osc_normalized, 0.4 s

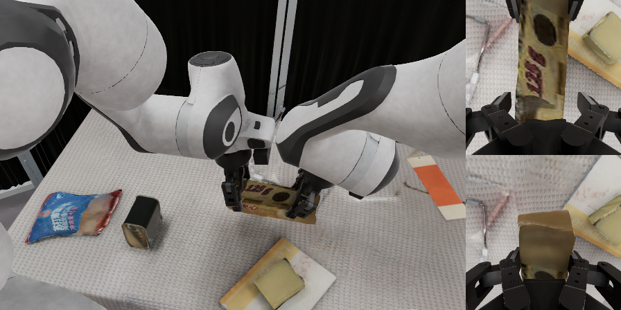R 425 -55 121, 0 34 -94, -100 -2 -1, 53. L 419 57 128, -1 -18 -98, -100 -4 2, 85. Camera -120 -48 819, 67 16 -72, 23 -97 0

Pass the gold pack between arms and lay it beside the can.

[-0.002, 0.000, 0.001, 0.000, 0.000, 0.000, 0.69, 0.001, -0.014, -0.067, -0.005, -0.007, -0.002, -1.00]
